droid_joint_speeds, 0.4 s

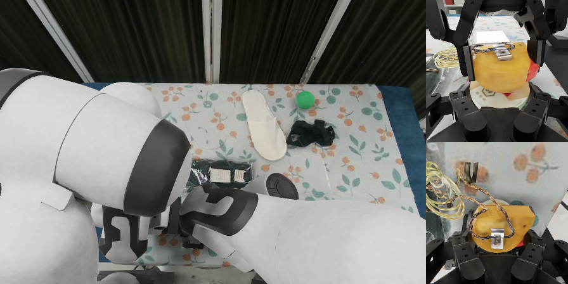R joints 42 1 13 -165 84 166 5, 207 8 55, -8 32 -94, -97 -22 1, 65. L joints -30 30 18 -163 -107 101 144, 211 14 18, 1 -92 -38, -100 -1 0, 71. Camera 96 25 864, 40 2 -92, 7 -100 2

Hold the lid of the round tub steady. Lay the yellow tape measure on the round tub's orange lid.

[0.00, 0.00, 0.00, 0.00, 0.00, 0.00, 0.00, 0.71, 0.00, 0.00, 0.00, 0.00, 0.00, 0.00, 0.00, 0.63]
